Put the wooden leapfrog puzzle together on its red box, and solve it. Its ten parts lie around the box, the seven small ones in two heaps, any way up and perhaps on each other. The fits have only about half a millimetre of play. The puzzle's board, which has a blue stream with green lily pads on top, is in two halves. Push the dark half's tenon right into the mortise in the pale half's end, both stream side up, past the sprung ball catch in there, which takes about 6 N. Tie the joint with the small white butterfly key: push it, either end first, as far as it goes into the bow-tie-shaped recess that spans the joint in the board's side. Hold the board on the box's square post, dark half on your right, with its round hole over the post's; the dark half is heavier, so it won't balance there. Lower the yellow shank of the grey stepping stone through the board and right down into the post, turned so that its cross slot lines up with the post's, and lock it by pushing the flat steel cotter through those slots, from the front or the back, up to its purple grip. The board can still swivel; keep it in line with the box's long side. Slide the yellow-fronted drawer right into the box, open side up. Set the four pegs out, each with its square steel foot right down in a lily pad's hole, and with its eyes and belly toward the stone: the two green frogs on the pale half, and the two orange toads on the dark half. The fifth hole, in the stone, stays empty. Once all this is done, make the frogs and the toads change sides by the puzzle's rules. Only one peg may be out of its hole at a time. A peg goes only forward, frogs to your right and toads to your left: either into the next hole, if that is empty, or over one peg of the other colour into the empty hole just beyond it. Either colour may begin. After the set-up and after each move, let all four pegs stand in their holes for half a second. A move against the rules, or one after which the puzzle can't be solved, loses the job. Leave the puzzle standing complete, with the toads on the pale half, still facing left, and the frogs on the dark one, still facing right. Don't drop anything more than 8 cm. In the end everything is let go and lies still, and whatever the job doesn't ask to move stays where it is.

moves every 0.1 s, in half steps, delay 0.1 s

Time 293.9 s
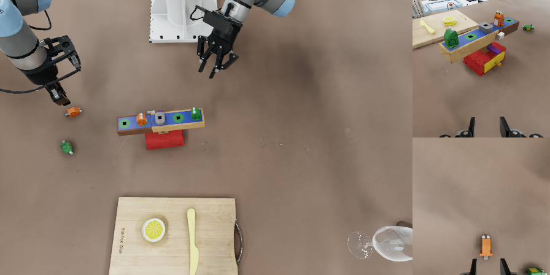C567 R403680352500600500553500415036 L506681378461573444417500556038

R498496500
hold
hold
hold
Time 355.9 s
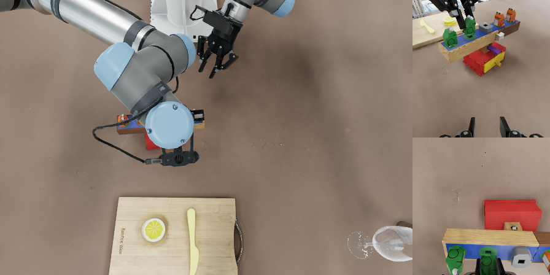C567 R488669335497586551401503488024 L506681378461573444417500556038

R500510502
R498512502500502498490
R498512504
R498512504
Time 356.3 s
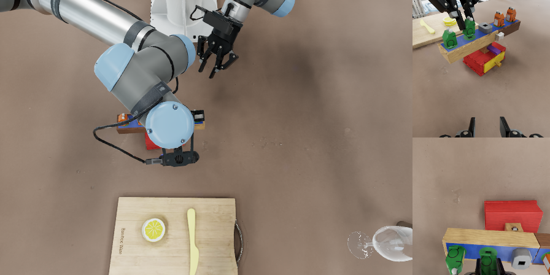C567 R488670335497586550401504488024 L506681378461573444417500556038

R498510504
R500508504
R500506504
R500506504
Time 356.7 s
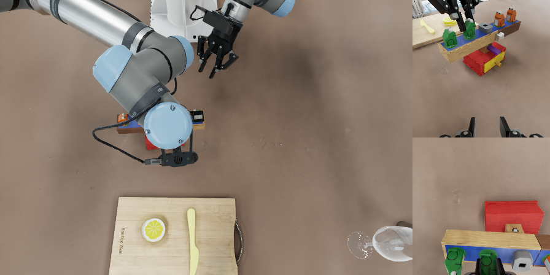C567 R488670335498586550401504489024 L506681378461573444417500556038

R500504502
R500504502
hold
hold
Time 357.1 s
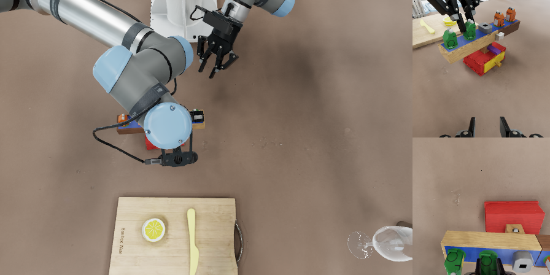C567 R488671335498586550401504489024 L506681378461573444417500556038

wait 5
R498498500498500500518
R498498500498500500518
R498498500498500500518
R500498498500500502518
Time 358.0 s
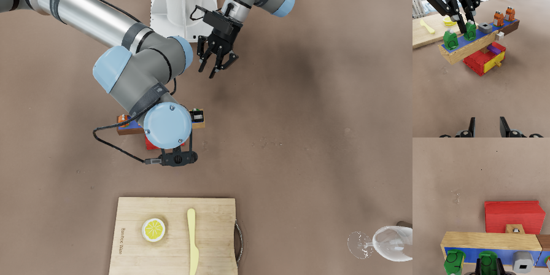C567 R488671335498586550401504489024 L506681378461573444417500556038

R500498498500500502517
hold
hold
hold
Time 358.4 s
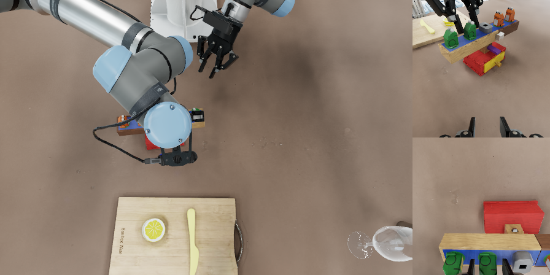C567 R487671335498587550401504489041 L506681378461573444417500556038

hold
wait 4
R501480488
R501458476
R501450472
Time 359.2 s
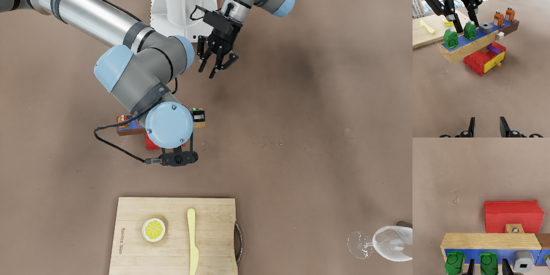C567 R488670335498586550401504489041 L506681378461573444417500556038

R499448474
R499454480
R499458486
R500448490
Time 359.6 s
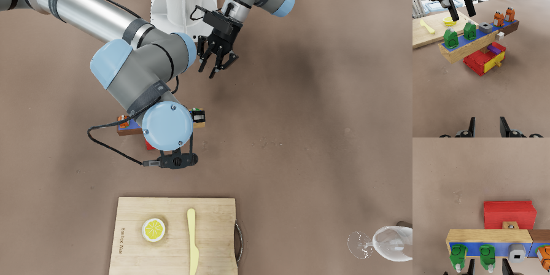C567 R488665332497586550401503489041 L506681378461573444417500556038

R500438494
R500406496
R500378498
R500396498
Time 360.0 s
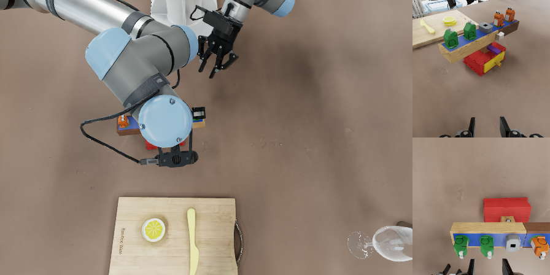C567 R488655331497586550401503489041 L506681378461573444417500556038

R502424500
R500454500
R502476500
R500488500
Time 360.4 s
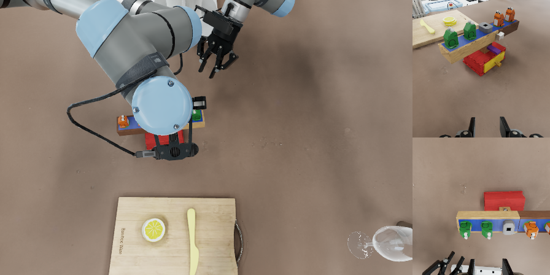C567 R488647331497586550401503489041 L506681378461573444417500556038

R500494500
hold
hold
hold
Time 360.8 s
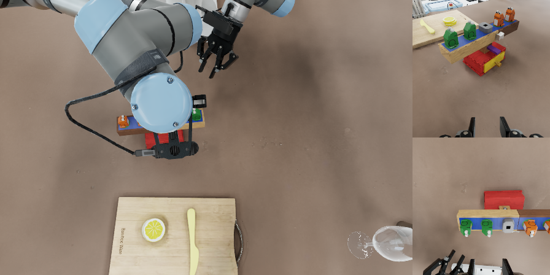C567 R488646331498586550401504489041 L506681378461573444417500556038

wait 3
R500504500498504502500
R498508502496508506500
R496514504496512510500
R492520506493518514500
R492526508491522518500
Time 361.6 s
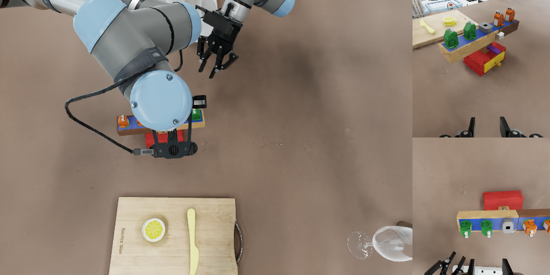C567 R488646331498587549400502492041 L506681378461573444417500556038

R492528510489528522500
R492532510485534523500
R492534510483538525500
R491536512481544527500
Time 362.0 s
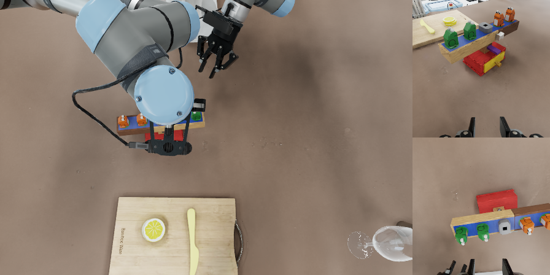C567 R487649331495589544400492505041 L506681378461573444417500556038

R491538512479548527500
R491540512477552529500
R494540510475556527500
R494540510475558527500
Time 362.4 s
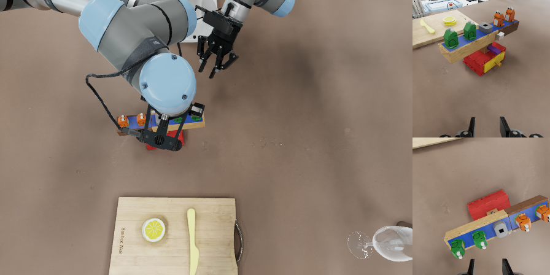C567 R486653332493592538404483524041 L506681378461573444417500556038

R496538510473562525500
R498536510471564523500
R498534510471566521500
R500532510471568517500
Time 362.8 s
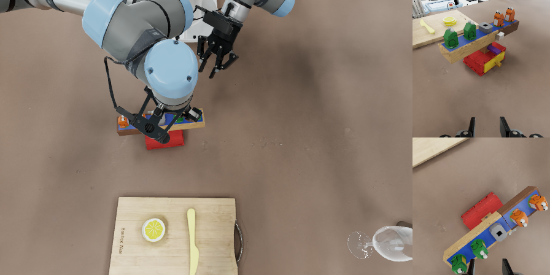C567 R485657333492595529416478549041 L506681378461573444417500556038

R502530508471568515500
R504528508472570511500
R506526508472568509500
R506522508472568507500
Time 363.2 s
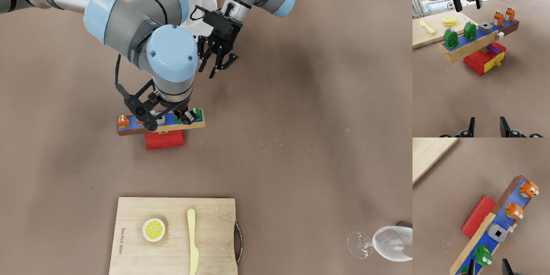C567 R486661334493598518438481576041 L506681378461573444417500556038

R506520508474564503500
R508516508476562501500
R508514508478558499500
R508510508480554497500
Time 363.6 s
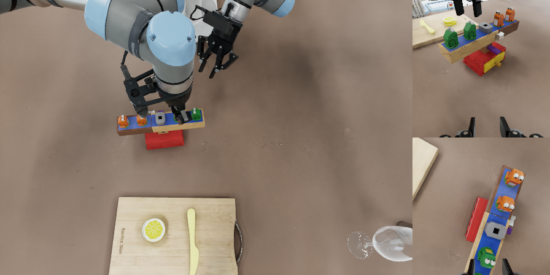C567 R486663335495599510458489590041 L506681378461573444417500556038

R508508506484548497500
R506506506486542497500
R506506506488536497500
R504506506490530498500
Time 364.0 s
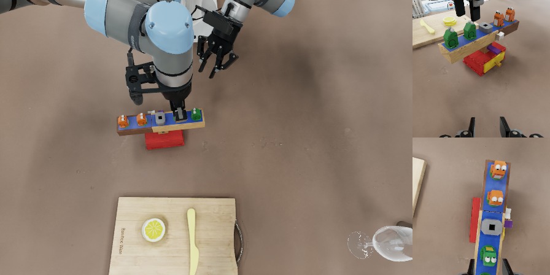C567 R487664335498600503480497598041 L506681378461573444417500556038

R502504504494520498500
R502504504496514498500
R500504504498506500500
R500502504
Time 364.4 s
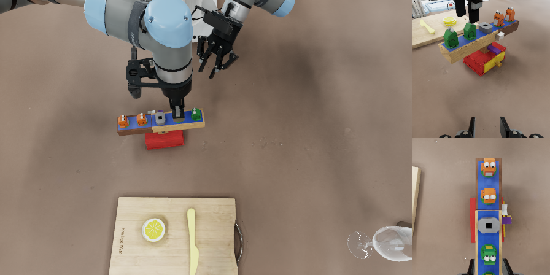C567 R488664335499600500488500599041 L506681378461573444417500556038

hold
hold
hold
hold
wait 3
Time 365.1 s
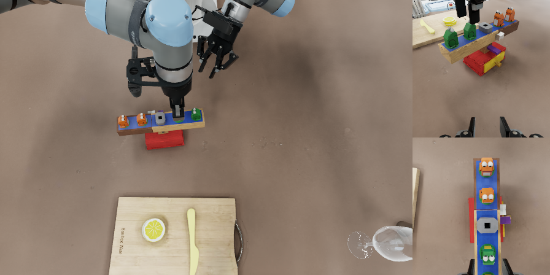C567 R488664336498600500489500599041 L506681378461573444417500556038

hold
R500506498500500500505
R500512498500500498505
R500516498500500498505
R500520500500500498505
R500520500
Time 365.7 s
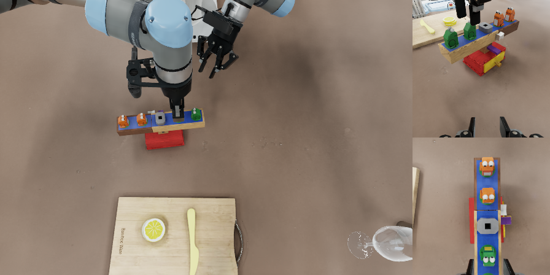C567 R488666336499600500488500599046 L506681378461573444417500556038

R500518500
R500516500
R500514500
R500514500
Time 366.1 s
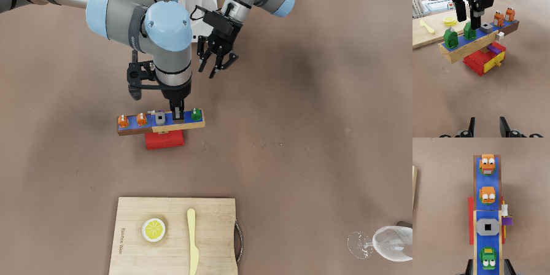C567 R488667336499600500488500599046 L506681378461573444417500556038

R500512500
R500512500
R500512500
R500510500
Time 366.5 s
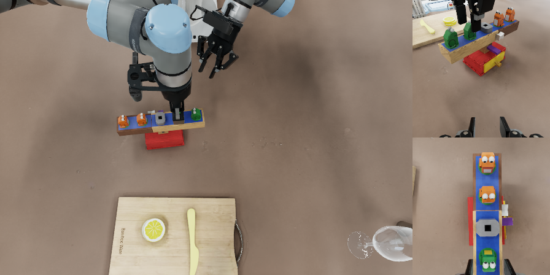C567 R488669336499600500488500599046 L506681378461573444417500556038

R500510500
R500510500
R500510500
R500510498
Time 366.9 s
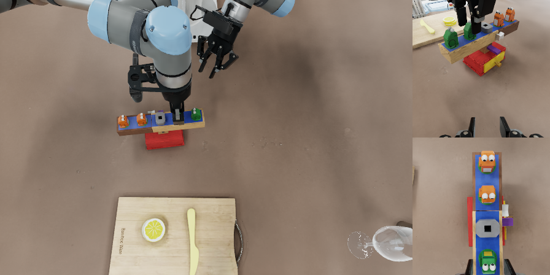C567 R488670336499600500488500599046 L506681378461573444417500556038

R500510498
R500510498
R500510500
R500510500
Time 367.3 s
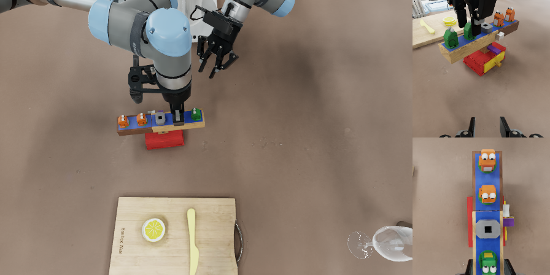C567 R488671336499600500488500599046 L506681378461573444417500556038

R500506500
R500504500
hold
hold
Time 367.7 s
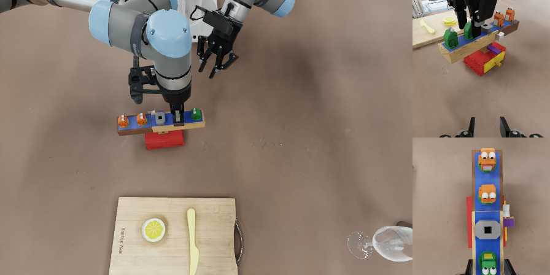C567 R488672336499600500488500599046 L506681378461573444417500556038

hold
L498502496500502502500
L493508482502508504500
L484512459504516508500
L479514435505528514500
L474508413505538520500
L479496395503550524500
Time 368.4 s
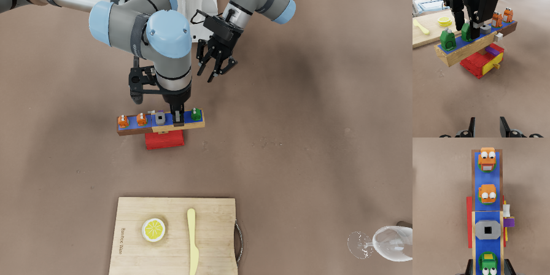C567 R488672336499600500489500599046 L504683373454572448422496563038

L487480385499560528500
L501464386493566528500
L517450393487568527500
L530444407483566525500
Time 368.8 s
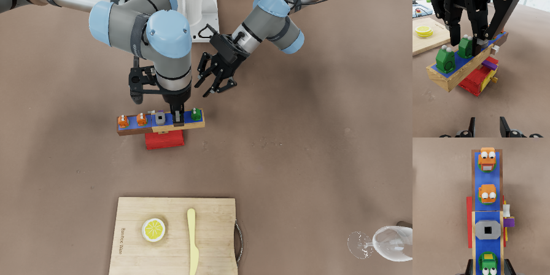C567 R488672336499600500489500599046 L502682361438567460438488577038

L537444424481558521500
L536454446483544515500
L528468465488530509500
L517480481492518506500
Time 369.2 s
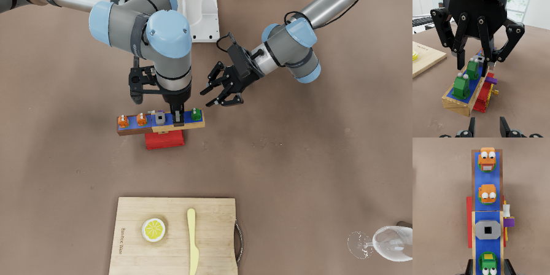C567 R488672336499600500489500599046 L506675351423557473461490592038

L508490490496510502500
L504494494
L502498496
hold
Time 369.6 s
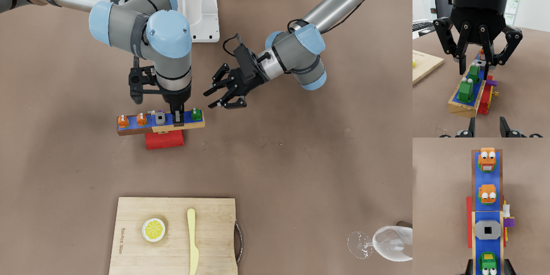C567 R488672336499600500489500599046 L508674350421556476465491593038

hold
hold
L498500492498504502500
L497502476494512506500
L498502454488526509500
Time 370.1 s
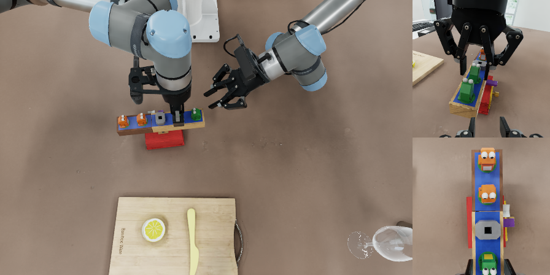C567 R488672336499600500489500599046 L508674349421556476466491594038

L505500436481538511500
L511496428477544511500
L515494439480538509500
L514494457484528505500
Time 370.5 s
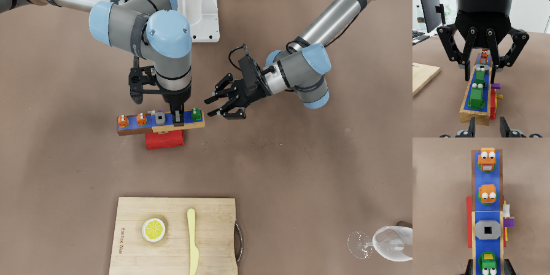C567 R488672336499600500489500599046 L508674342416551484479496598038

L509494474490518504500
L505496486494510502500
L502498494
hold
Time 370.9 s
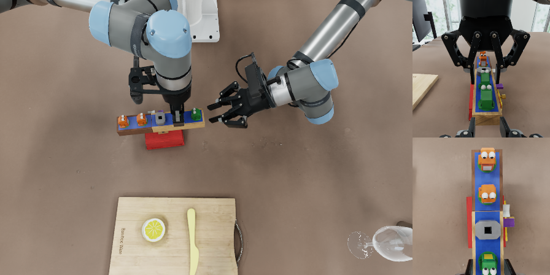C567 R488672336499600500489500599046 L509673338414549489488501599038

hold
hold
hold
hold
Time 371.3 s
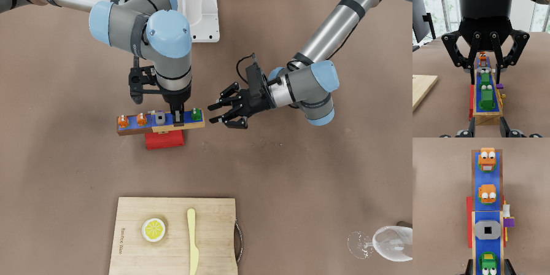C567 R488672336499600500489500599046 L509673338413549490489502599038

L498502500502498500533
L496502500502498500533
L494504500502498500533
L492504500500498500533
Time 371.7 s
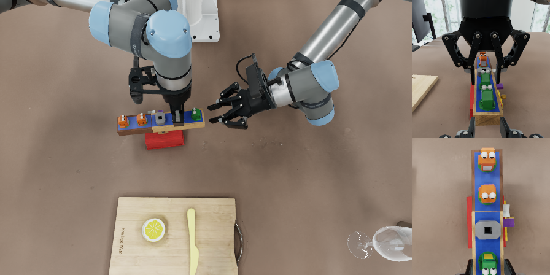C567 R488672336499600500489500599046 L509673338413549489489502599045

L486508501500500498519
L484512499
L480514499
L478514499
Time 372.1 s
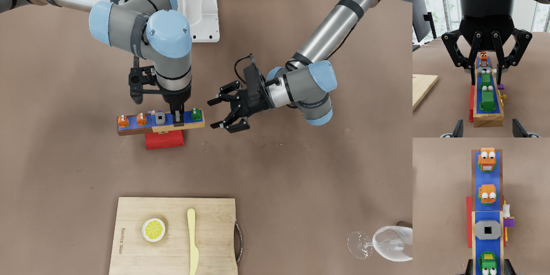C567 R488672336499600500489500599046 L508674338414549489488502599071

L478514499
L480512501
L486510501
L486508501500498498500
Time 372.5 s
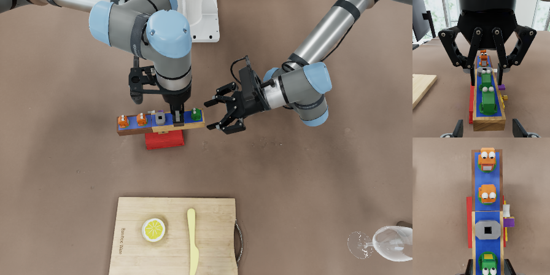C567 R488672336499600500489500599046 L505675337414550489489502599071

L488508501
L488508501
L486506501
L488506501
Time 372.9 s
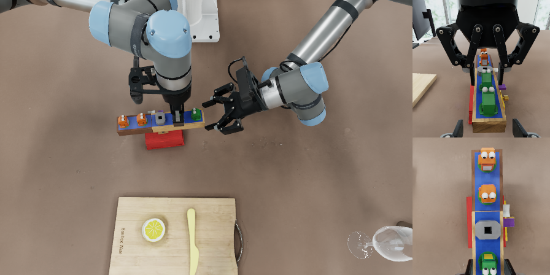C567 R488672336499600500489500599046 L504676337414550489488502599071

L488506501
L490508500
L490506500
L490506500
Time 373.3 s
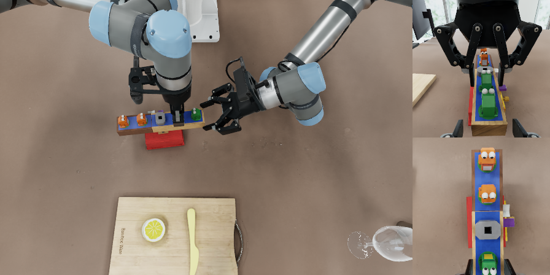C567 R488672336499600500489500599046 L503677337414550488488502599071

L490506502
L492506502
L492506502500500498500
L492504502
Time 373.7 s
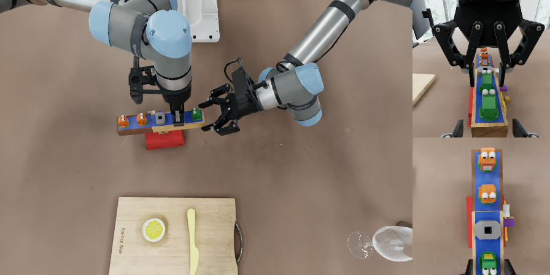C567 R488672336499600500489500599046 L502677337414550488488502599071

L492506502
L490504502
L490504502
L492504502
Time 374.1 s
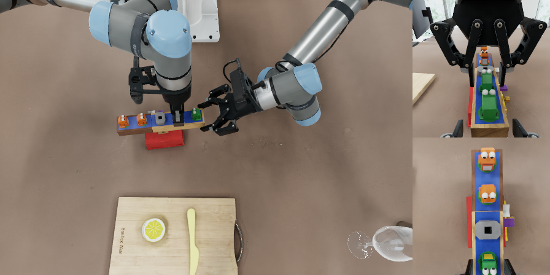C567 R488672336499600500489500599046 L501678337415551488487502599071

L494504502
L496504502
hold
hold
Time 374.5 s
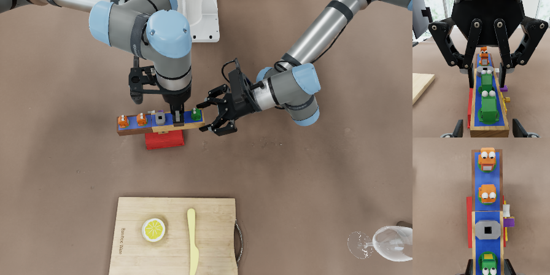C567 R488672336499600500489500599046 L500678337415551488488502599071

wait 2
L500500500502500500460
L500500500502500500460
L500498500502500500460
hold
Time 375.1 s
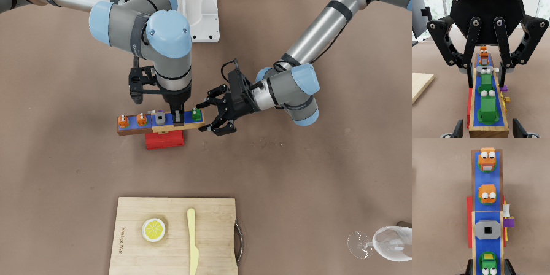C567 R488672336499600500489500599046 L500678337415551489488501599057

L502498498500500500460
L502498498500500500460
L502498498500500500460
R500500500500498500460 L502498498498500500460
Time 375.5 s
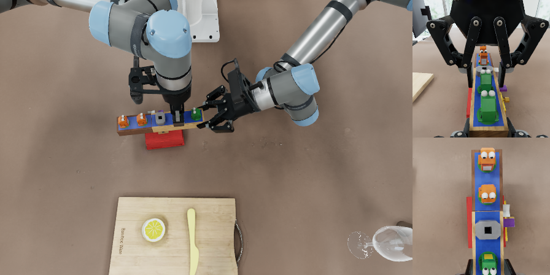C567 R488672336499600500489500599046 L500678337415551489488501599049

R500500500500498500460
R500500500500498500460
hold
R500500500500500500464
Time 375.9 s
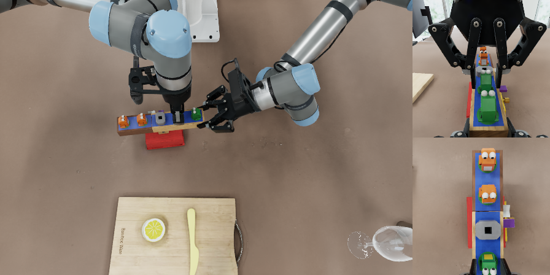C567 R488672336499600500488500599021 L500678337415551489488501599049

R500500500500500500479
R500500500500500500482
R500500500500500500482
R500500500500500500482
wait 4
R500494500
R500486500
R500472500
R498458500
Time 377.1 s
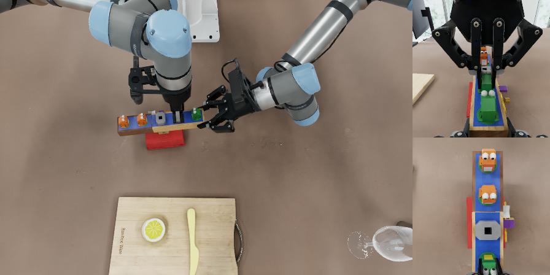C567 R488672336499600500488500599018 L500678337415551488488502599049

R500448500
R500442500
R500452498
R500466498
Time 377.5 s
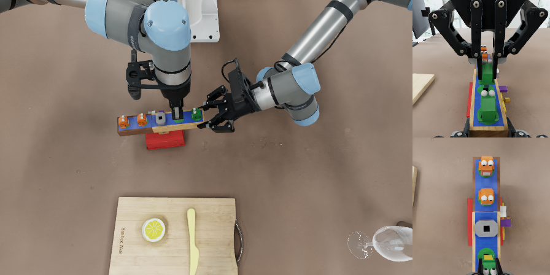C567 R487666336499600500488500599018 L500678337415551488488502599049

R500478498
R500488498
R502492500
R502496500
